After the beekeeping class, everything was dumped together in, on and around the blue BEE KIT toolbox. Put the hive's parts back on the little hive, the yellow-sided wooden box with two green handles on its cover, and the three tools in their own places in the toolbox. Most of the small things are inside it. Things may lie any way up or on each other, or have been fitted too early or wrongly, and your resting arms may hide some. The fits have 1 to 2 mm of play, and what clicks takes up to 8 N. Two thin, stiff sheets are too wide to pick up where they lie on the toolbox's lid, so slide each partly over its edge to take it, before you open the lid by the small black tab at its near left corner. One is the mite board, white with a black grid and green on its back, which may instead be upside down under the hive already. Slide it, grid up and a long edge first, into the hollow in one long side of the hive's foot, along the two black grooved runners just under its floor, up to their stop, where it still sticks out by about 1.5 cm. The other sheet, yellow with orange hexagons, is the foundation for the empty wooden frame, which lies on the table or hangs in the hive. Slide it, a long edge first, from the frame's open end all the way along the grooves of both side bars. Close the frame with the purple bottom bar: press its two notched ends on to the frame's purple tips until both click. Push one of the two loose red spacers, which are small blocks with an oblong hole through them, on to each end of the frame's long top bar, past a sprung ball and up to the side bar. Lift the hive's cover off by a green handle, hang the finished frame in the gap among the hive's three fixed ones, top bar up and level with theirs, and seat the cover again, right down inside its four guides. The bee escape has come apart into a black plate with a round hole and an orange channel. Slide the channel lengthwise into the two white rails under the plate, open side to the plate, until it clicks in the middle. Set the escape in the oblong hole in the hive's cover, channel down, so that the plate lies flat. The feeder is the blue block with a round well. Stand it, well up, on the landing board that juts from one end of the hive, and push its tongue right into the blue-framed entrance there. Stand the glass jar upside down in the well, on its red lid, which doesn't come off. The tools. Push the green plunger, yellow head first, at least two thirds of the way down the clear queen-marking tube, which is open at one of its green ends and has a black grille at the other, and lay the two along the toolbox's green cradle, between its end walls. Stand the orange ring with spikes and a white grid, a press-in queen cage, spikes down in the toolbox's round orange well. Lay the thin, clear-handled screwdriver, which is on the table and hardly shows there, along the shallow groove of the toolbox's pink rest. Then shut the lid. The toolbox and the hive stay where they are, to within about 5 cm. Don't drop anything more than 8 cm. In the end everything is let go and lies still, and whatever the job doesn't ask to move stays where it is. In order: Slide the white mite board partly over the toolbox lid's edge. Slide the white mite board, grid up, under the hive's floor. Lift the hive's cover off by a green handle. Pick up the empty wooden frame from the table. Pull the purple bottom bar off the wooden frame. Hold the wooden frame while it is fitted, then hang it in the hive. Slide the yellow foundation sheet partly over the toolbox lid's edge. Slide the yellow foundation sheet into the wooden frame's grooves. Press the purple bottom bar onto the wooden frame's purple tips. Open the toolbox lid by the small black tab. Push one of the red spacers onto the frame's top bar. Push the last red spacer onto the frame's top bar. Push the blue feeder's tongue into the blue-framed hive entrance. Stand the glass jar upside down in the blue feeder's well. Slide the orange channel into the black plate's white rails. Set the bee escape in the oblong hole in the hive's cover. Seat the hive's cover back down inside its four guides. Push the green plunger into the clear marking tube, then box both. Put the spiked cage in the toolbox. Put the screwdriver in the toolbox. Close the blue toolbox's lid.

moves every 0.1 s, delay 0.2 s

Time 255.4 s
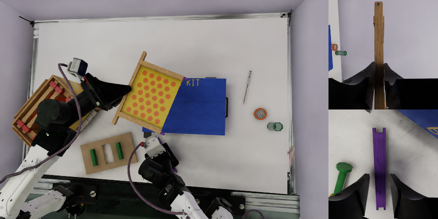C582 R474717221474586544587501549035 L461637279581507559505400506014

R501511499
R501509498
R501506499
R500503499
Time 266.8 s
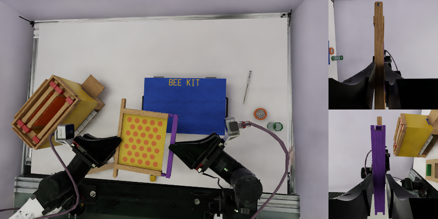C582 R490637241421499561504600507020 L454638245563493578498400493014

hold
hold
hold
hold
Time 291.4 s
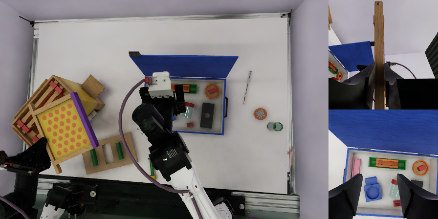C582 R483665280498556583600496504060 L399637244515493599502400493014

R512520473488497502500
R512518474488497502500
R513516475490498502500
R511512478491498502500
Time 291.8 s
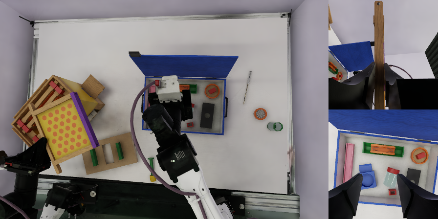C582 R488671273497567574600497507060 L399637244515493599502400493014

R509510480492498501500
R508509481493498501500
R508510481493498501500
R509510481493499501500
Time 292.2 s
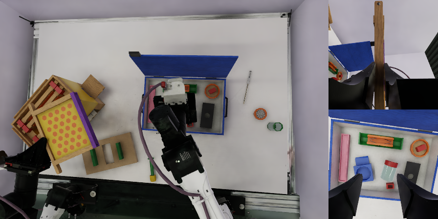C582 R491674270496571570600498508060 L399637244515493599502400493014

R509509482494499501500
R507506484495499501500
R505505486496498501500
R503503487497498501500
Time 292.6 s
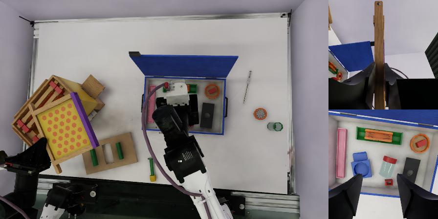C582 R492676268495574567600499508060 L399637244515493599502400493014

R503503488497499501500
R503503488497499501500
R503503488497499501500
R503502490
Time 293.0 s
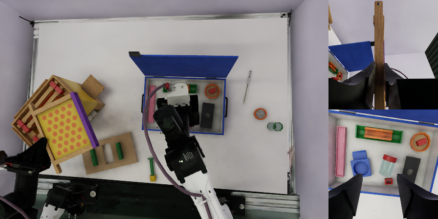C582 R493676268495575566600499508060 L399637244515493599502400493014

R502501493
R501502497
R500503499
R500502500
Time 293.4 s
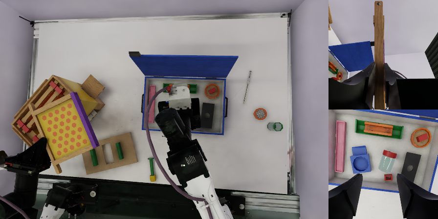C582 R493676265494576565600500509060 L399637244515493599502400493014

hold
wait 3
R501504499498500499492
R502508497496499499492
R504517494491499498484
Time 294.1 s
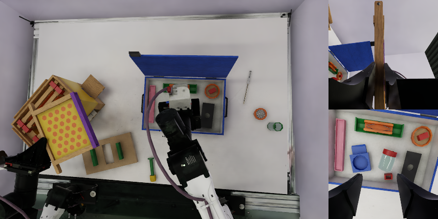C582 R493677264493576564600500510059 L399637244515493599502400493014

R506525490486498498489
R508535487481497497492
R508542484477497496500
R508544482476496496500
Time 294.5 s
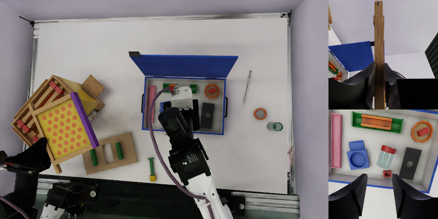C582 R495680263494580559600501509043 L399637244515493599502400493014

R508543480475495496500
R507538481478495497500
R506534483480496497500
R503523487486496498500
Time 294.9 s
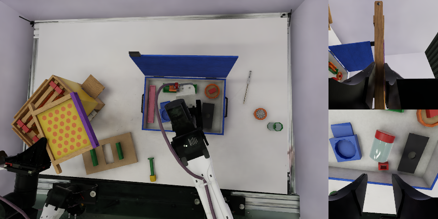C582 R498692258496592540599500510042 L399637244515493599502400493014

R502521490489497498500
R502519492491497499500
R502518493492497498500
R502520493493498498500
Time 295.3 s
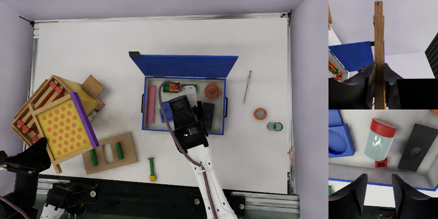C582 R500698255496596529599501512042 L399637244515493599502400493014

R502520493494498498500
R501519494495498499500
R500518498496498499500
R499518501497498500500
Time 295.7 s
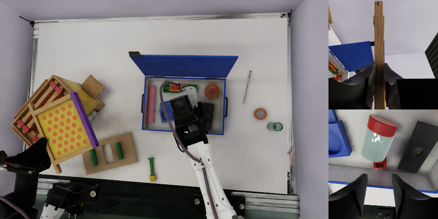C582 R500702253496597524599500513042 L399637244515493599502400493014

R499517501
R499516500
R499513500
R499510501
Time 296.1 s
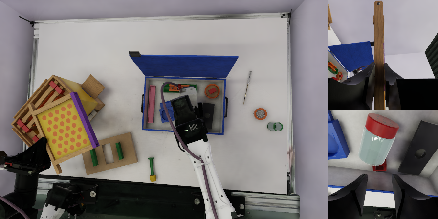C582 R500704253496597523599501513042 L399637244515493599502400493014

R499509500
R499509500
R499509500
R499508499
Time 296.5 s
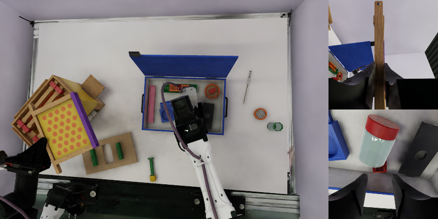C582 R500705253496597523599501513042 L399637244515493599502400493014

R500505499
hold
hold
hold
